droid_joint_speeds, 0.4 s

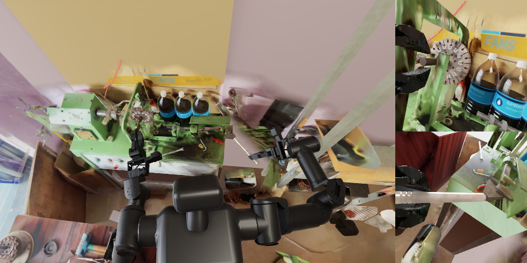R joints -20 -65 22 -90 -58 61 48, 405 -322 193, 16 69 -71, 43 -69 -57, 24. L joints 12 21 -6 -123 -59 25 -11, 545 298 331, 99 8 -7, -4 -29 -96, 30. Camera -102 -10 1449, 48 -1 -87, -7 -100 -2

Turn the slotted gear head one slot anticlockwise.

[1.11, 0.25, -1.06, -0.66, -1.23, 0.03, -1.69, 0.80, 0.76, 0.02, 0.27, -0.69, 0.43, -0.02, -0.03, 0.66]
